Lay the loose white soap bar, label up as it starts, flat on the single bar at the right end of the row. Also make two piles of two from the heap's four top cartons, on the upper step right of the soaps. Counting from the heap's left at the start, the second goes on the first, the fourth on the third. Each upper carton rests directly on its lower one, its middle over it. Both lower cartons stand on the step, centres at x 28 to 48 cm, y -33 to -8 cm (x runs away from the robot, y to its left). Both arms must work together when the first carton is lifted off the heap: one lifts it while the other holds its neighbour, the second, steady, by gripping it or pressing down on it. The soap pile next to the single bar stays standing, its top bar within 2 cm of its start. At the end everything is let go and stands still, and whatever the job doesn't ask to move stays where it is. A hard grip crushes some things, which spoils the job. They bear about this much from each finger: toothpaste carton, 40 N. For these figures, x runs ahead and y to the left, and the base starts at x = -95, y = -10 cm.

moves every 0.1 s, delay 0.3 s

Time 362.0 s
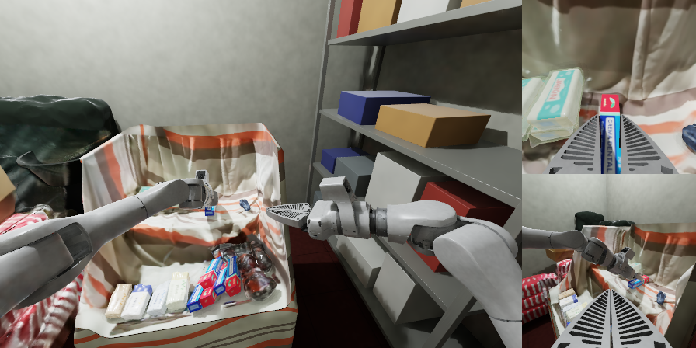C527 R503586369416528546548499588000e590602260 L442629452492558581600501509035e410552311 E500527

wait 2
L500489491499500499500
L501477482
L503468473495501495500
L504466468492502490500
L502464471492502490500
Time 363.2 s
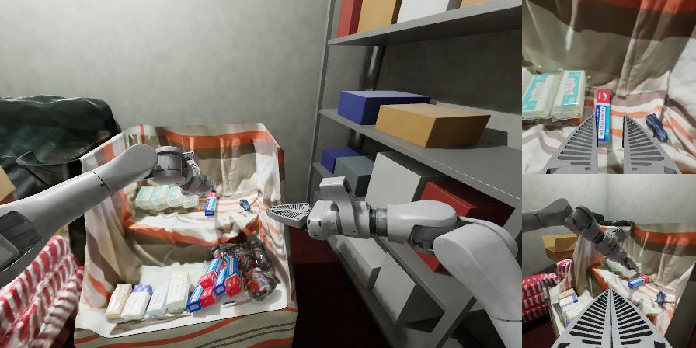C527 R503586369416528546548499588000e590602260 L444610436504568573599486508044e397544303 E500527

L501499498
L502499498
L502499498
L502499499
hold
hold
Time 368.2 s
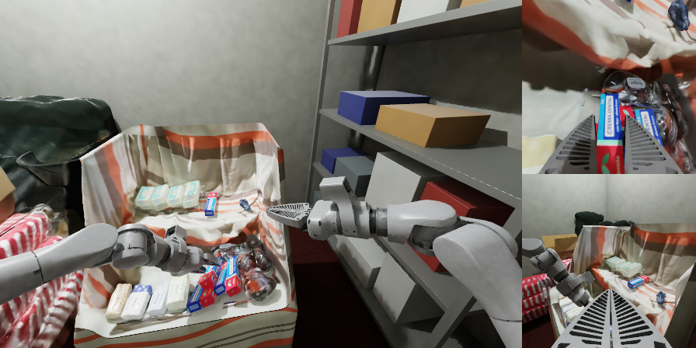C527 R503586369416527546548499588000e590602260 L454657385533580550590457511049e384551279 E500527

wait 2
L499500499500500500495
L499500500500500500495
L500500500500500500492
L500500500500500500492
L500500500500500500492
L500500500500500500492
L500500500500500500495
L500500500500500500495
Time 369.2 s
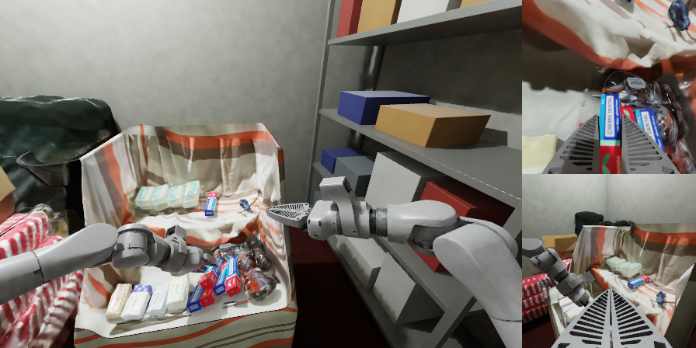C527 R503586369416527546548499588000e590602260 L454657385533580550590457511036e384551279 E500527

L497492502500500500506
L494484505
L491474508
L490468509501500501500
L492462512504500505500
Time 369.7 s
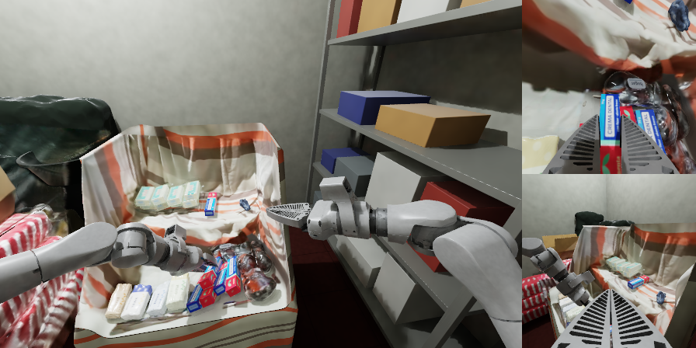C527 R503586369416527546548499588000e590602260 L453655385532581550590457511035e384550279 E500527

L495459513506499508500
L499461513507499508500
L500463513507499507500
L501474510505499505500e500502499
L500482508503499503500e501505499
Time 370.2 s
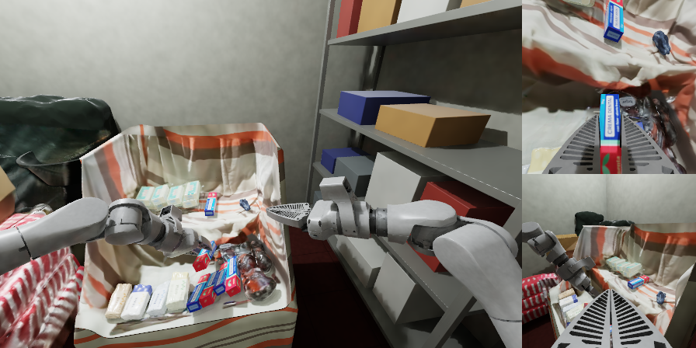C527 R503586369416527546548499588000e590602260 L449639390525580554593465509035e382544278 E500527

L503499498
L504501497
L502500499
hold
hold
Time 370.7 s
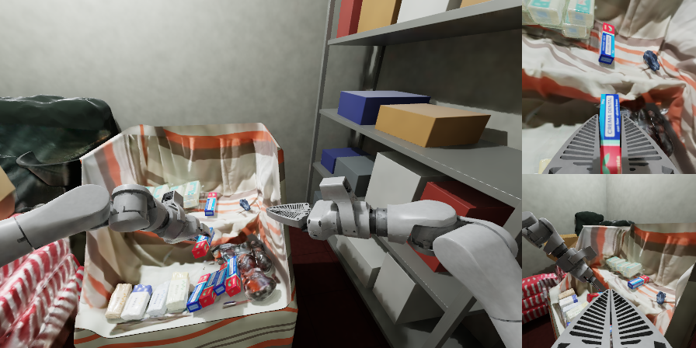C527 R503586369416527546548499588000e590602260 L448629394519578559595471508035e382544278 E500527

L502499500
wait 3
L500499504501500500500e500501501
L499494515504500501500e502505504
L496487531507501502500e505509509
L495481545509501503500e508514514
L493477554511500504500e512517519
L494475559512500504500e515519522
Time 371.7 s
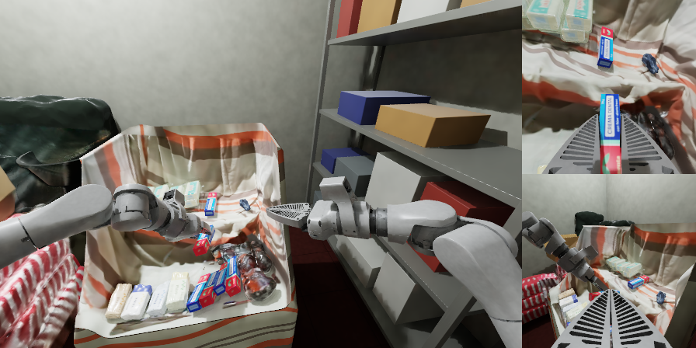C527 R503586369416527546548499588000e590602260 L448628398518576562596472507035e383545279 E500527

L493476561511499504500e519520524
L492479559510498504500e522519527
L493483555508498505500e525518528
L495489549506498506500e529516529
L499497542503498505500e531514528
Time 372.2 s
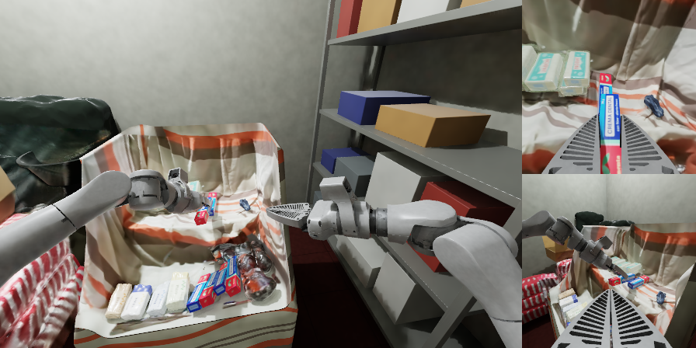C527 R503586369416527546548499588000e590602260 L442616426511564576598480503035e390554289 E500527

L503504535501499505500e532511527
L506509528499499505500e532508525
L510513520497499504500e531506522
L512514514497500503500e528504519
L513514509497501503500e523502515
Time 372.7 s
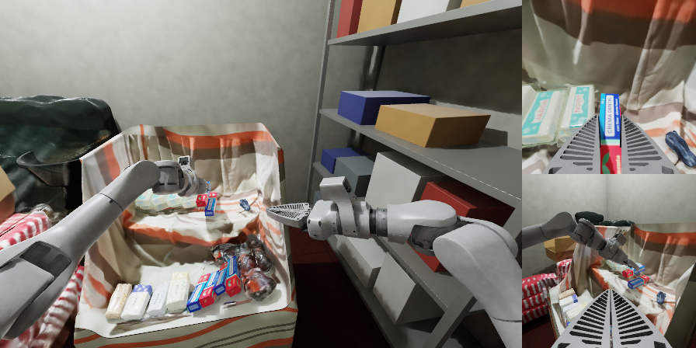C527 R503586369416527546548499588000e590602260 L437614448500559581599492507035e404561302 E500527

L511512505497500502500e518500511
L508506503498500501500e512499507
L503501502e505499504
hold
hold
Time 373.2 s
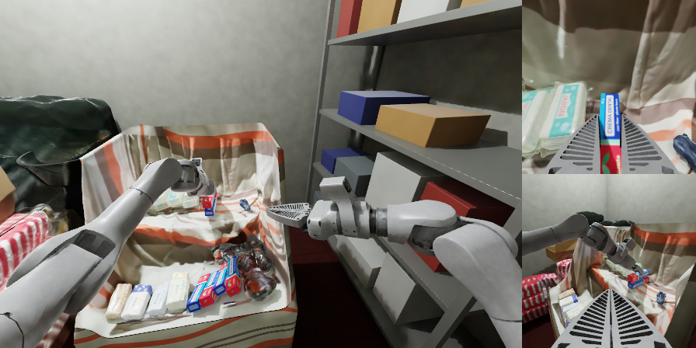C527 R503586369416527546548499588000e590602260 L441621453495563578600498508035e415563309 E500527

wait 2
L500501500
L500502500
L500503500
L500504500
L500504501
L501504501
L501503501
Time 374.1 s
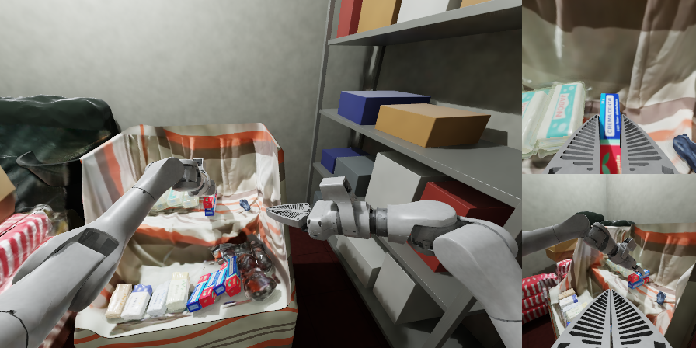C527 R503586369416527546548499588000e590602260 L442621453495563577600498507035e416562310 E500527

L500502501
L500503500
L500503500
L500504501
L500503501500500501500
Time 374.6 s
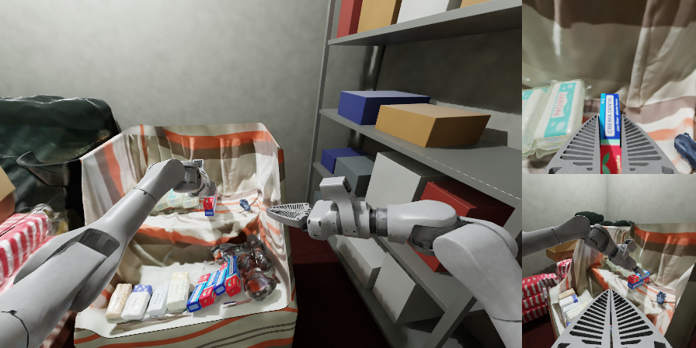C527 R503586369416527546548499588000e590602260 L442622454495563577600498507035e416563310 E500527

L501502501
hold
hold
hold
hold
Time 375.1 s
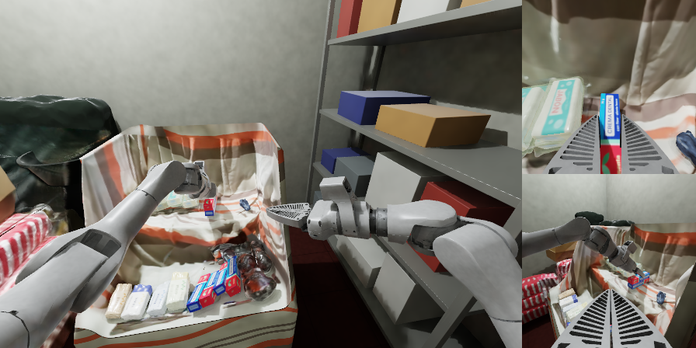C527 R503586369416527546548499588000e590602260 L442624454495564577600499507035e417563310 E500527

L499500501500500500514
L499500500500500500513
L500500500500500500508
hold
hold
hold
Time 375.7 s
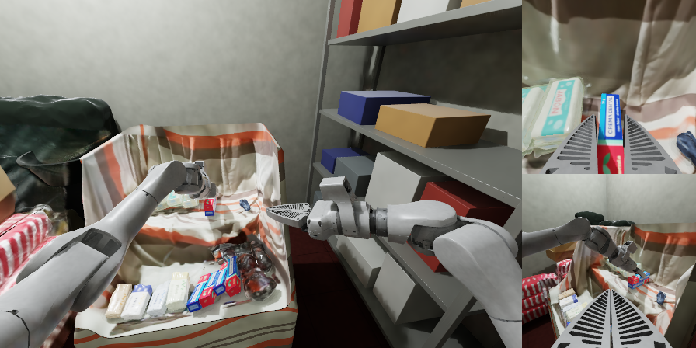C527 R503586369416527546548499588000e590602260 L442624454495564577600499507047e416563310 E500527

L501488491
L501476482500501501500
L504470473501504506500
L505468468501506511500
L506469469501507512500
L505471472502507511500
L504481479501505508500
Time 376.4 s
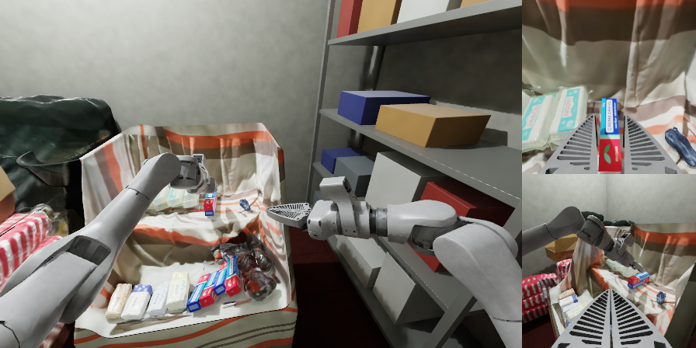C527 R503586369416527546548499588000e590602260 L443612447493561579600505505047e413565306 E500527

L502490486500504505500e491494497
L501496493499502503500e493493499
L497497498
hold
L502502498
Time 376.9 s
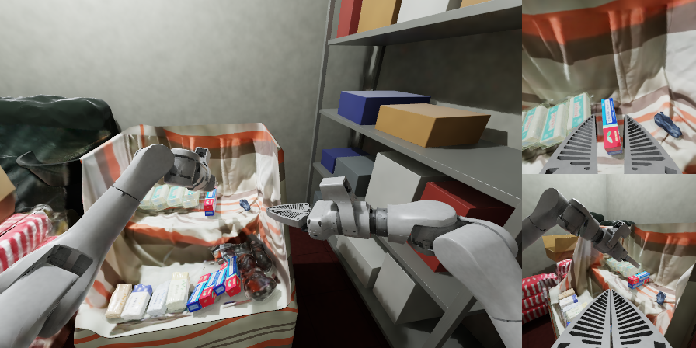C527 R503586369416527546548499588000e590602260 L445602437492559581598519496047e408566302 E500527

L502502498
L502502498
L501502499
hold
hold
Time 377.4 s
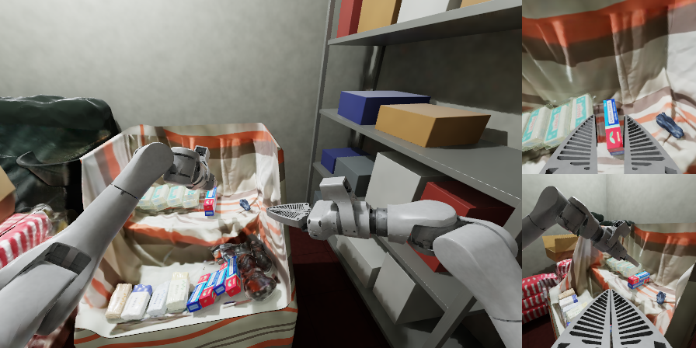C527 R503586369416527546548499588000e590602260 L445601437491558581598520497047e408565303 E500527

hold
L499505497500500501500e499503497
L495517491500500505500e497509492
L489534481500501511500e496518484
L486547470500502515500e495526475
L491556457499504518500e494531467
L496560446499505520500e493532461
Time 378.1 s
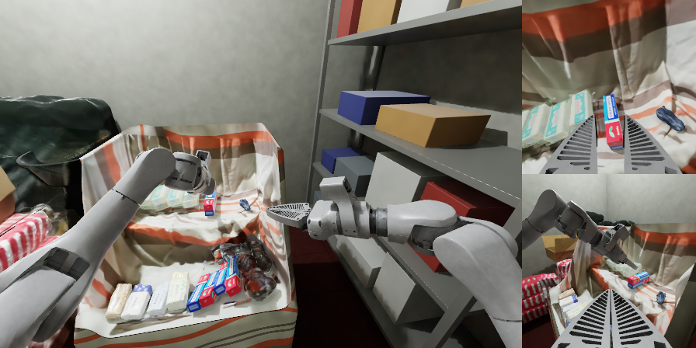C527 R503586369416527546548499588000e590602260 L444606434489558581597525496047e407568300 E500527

L503558436500507520500e492532454
L510550429501509518500e491530447
L519542423501511515500e491526443
L527533419501512512500e491520442
L530523419501512510500e492514444
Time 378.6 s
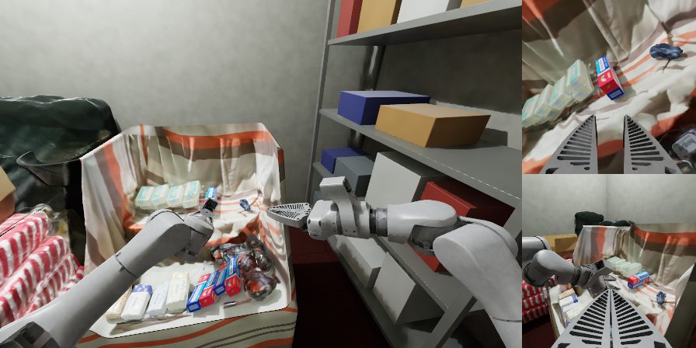C527 R503586369416527546548499588000e590602260 L442630410477551583582556488047e404582283 E500527

L531512423502510506500e493509448
L528504431501509503500e494504454
L522497444501507502500e495501461
L517497457501505501500e497500471
L510498473e498499483
